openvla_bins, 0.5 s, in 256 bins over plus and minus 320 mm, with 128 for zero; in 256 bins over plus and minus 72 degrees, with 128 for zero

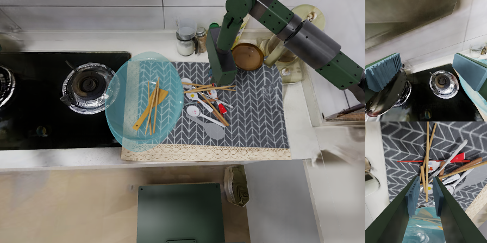R 106 -157 644, -3 29 96, 19 94 -28, 21. L -374 -138 304, -6 -79 61, 94 16 31, 86. Camera 682, 3 -29 -96

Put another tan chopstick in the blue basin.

136 130 138 127 126 129 61 128 128 128 128 128 128 255
